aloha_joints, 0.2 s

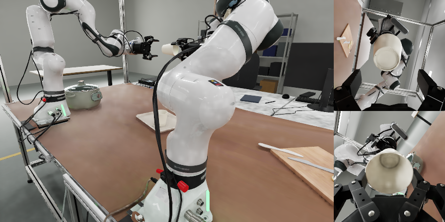R joints -20 46 64 -92 64 128 -56, 544 24 429, -23 97 0, 48 12 -87, 78. L joints 4 -3 -25 -132 -114 114 31, 515 130 437, 23 -97 2, 20 6 98, 88. Camera -379 -819 469, 68 66 -33, 70 -72 0
[0.071, -0.058, -0.436, -2.312, -1.990, 1.985, 0.549, 1.00, -0.341, 0.797, 1.117, -1.612, 1.114, 2.229, -0.969, 0.88]

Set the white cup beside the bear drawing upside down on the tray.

[0.032, 0.068, -0.482, -2.189, -2.018, 2.072, 0.580, 1.00, -0.337, 0.799, 1.116, -1.608, 1.112, 2.229, -0.967, 0.43]
